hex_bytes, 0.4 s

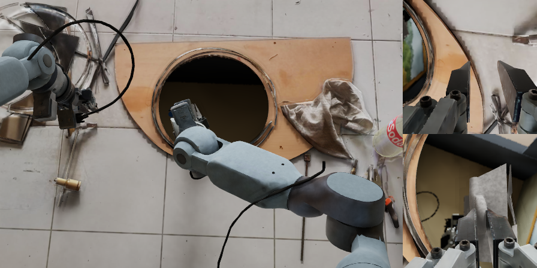R -33 1251 395, -7 87 48, 93 -12 35, 9. L -277 1145 388, 22 98 1, -97 22 -5, 24. Camera 1331, 0 96 28, 100 0 0

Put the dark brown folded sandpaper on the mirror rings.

70F6E69A9800800800FFF800800800800800800C0E
